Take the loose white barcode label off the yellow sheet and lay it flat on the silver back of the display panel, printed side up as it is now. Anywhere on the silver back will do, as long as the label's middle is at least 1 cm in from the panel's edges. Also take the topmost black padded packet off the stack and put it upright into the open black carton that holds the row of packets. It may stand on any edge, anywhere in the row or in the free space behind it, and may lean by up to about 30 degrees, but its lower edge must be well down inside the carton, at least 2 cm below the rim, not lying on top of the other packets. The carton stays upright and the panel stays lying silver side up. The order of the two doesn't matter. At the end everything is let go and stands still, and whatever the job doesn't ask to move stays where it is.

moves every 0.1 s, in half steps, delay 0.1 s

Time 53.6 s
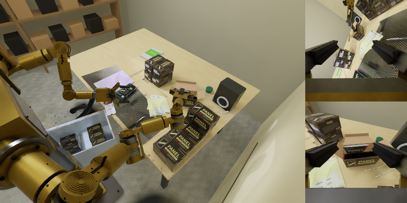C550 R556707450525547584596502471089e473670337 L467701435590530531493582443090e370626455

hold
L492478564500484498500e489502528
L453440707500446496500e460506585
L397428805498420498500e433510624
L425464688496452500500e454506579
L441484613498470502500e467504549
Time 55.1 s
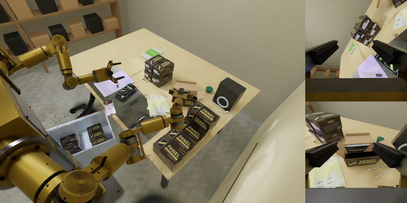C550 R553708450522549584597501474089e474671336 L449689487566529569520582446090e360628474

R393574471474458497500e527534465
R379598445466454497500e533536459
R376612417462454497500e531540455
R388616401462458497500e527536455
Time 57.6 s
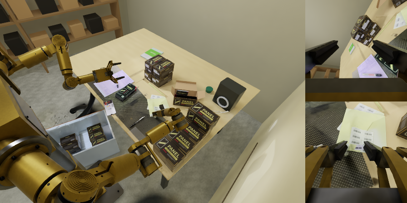C550 R513745428480579558595502531046e485679325 L449689487567529569520582446090e360628474

R500502502
R500504500
R500504500
R500504500500498500500
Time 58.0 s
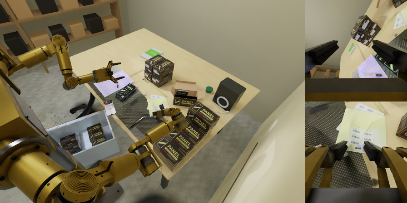C550 R513746428480579558595501531046e485679325 L449689487567529569520582446090e360628474

R502504500
R502504502
hold
hold
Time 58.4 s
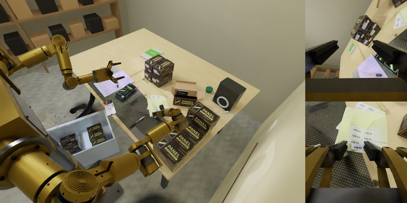C550 R513747428479579558595502531047e486678325 L449689487567529569520582446090e360628474

hold
hold
R500490500
R500482500
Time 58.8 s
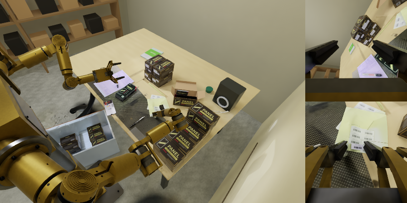C550 R513747429480579558595501531047e486678325 L449689487567529569520582446090e360628474

R504488502500506500500
R506496504500512500500
R504496504500512502500
R500502500500506502500
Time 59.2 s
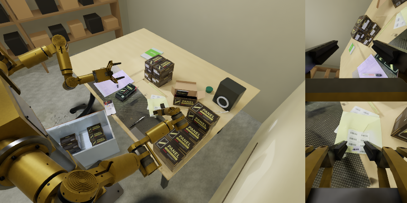C550 R515744429483578560597501526047e485679325 L449689487567529569520582446090e360628474

R502502500500506500500
R502502502500508500500
R502502502500508502500
R502502502498506502500
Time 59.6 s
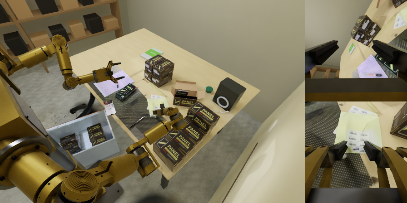C550 R515744429485578560598502521047e483681325 L449689487567529569520582446090e360628474

R502502502
R500504502
R500506500
R500504500
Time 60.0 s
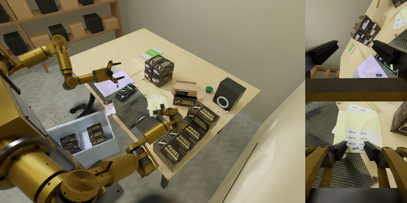C550 R515745429486579560598503519047e482681325 L449689487567529569520582446090e360628474

R500504500
R500504500
R500504500
R500504500
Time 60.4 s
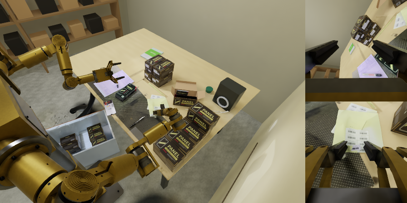C550 R515746429486579560598503519047e482681325 L449689487567529569520582446090e360628474

hold
hold
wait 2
R498498498500492500500
R496496498500486500500
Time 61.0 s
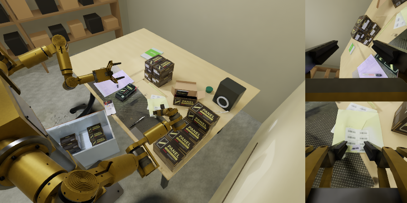C550 R515747429485579559598503520047e483680325 L449689487567529569520582446090e360628474

R502494500500484500500
R502498500500484500500
R504496502502492500500
R504496502
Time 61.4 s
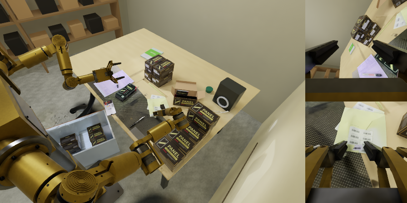C550 R514747429479579558595503531047e487676326 L449689487567529569520582446090e360628474

hold
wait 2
R502502500
R502504500
R502504500
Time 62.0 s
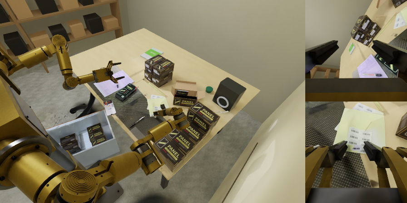C550 R514746429478579558595503531047e488675326 L449689487567529569520582446090e360628474

R502504500
R502504500
R500504500
hold
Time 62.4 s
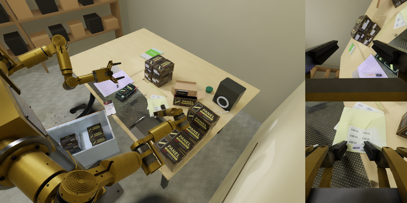C550 R514747429478579558595503531047e488675326 L449689487567529569520582446090e360628474

R500502500500500500495
R500500500500500500495
R500500500500500500494
R500502500500500500494
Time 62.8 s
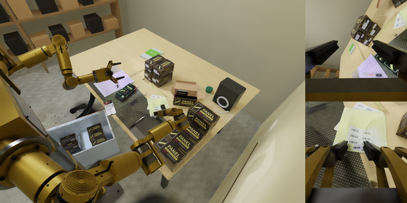C550 R514747429478578558595503531043e488675326 L449689487567529569520582446090e360628474

R500500500500500500494
R500500500500500500494
R500500500500500500494
R500500500500500500494
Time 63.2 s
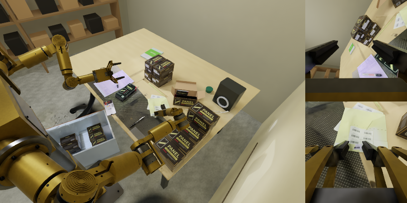C550 R514747430478578558595503531037e488675326 L449689487567529569520582446090e360628474

R500500500500500500495
R500500500500500500495
R500500500500500500507
hold
hold
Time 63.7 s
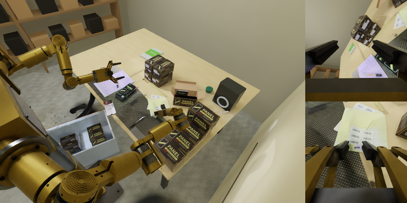C550 R514747430478578558595503531036e488675326 L449689487567529569520582446090e360628474

hold
R498480502e500496504
R490438502e496492508
R482408502e492490512
R486422502e494490510
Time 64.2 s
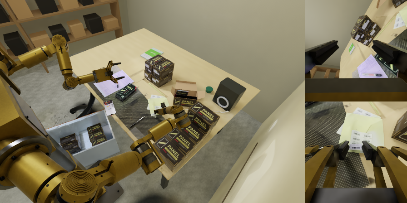C550 R514739429479579558595503531036e488675326 L449689487567529569520582446090e360628474

R494464502e498492506
R500492502
hold
hold
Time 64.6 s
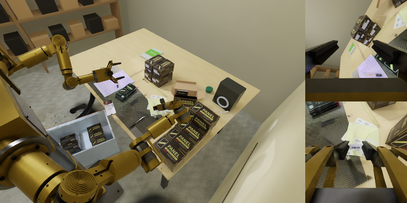C550 R513732430479578559595502531036e487674328 L449689487567529569520582446090e360628474

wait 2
R496502502e498500502
R482508506496502498500e492504500
R464516511492504496500e484512500
R444522517492502492500e476518499
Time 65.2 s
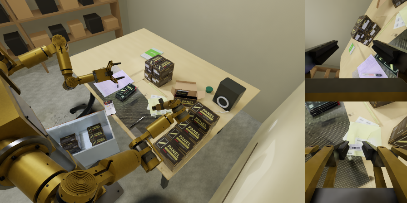C550 R510733430480580557595503530036e486674328 L449689487567529569520582446090e360628474

R423524524494502492500e468524497
R403524526496502492500e462528495
R381522527498500492500e460530493
R357520525500496492500e458530491
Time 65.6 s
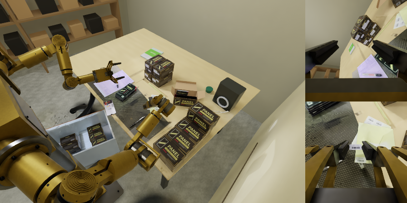C550 R493737436487583554597499526036e479679327 L449689487567529569520582446090e360628474

R338518520502494496500e460528489
R322514512504494500500e460526489
R318512500504492502500e462524487
R320506490506490504500e466522487
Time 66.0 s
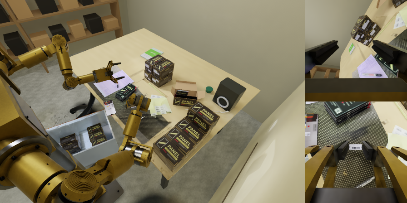C550 R460740439487582555596497527036e471685324 L449689487567529569520582446090e360628474

R336502484506490506500e472520487
R357504477504490506500e476516489
R395502479504492506500e484512492
R438500486502496504500e490508494
